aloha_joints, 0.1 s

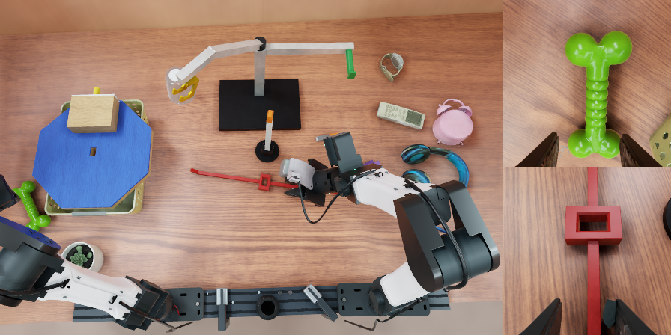R joints 18 101 38 -5 -38 -53, 271 -61 18, 11 68 -73, 98 -19 -3, 34. L joints 58 115 92 -59 5 26, 231 596 93, 14 8 -99, 52 -85 1, 39. Camera 33 31 895, 32 0 -95, -2 -100 -1
[1.006, 2.010, 1.601, -1.022, 0.082, 0.462, 0.42, 0.308, 1.755, 0.669, -0.092, -0.670, -0.929, 0.36]

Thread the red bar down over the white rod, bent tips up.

[1.006, 2.010, 1.601, -1.022, 0.082, 0.462, 0.43, 0.294, 1.747, 0.667, -0.087, -0.696, -0.949, 0.37]
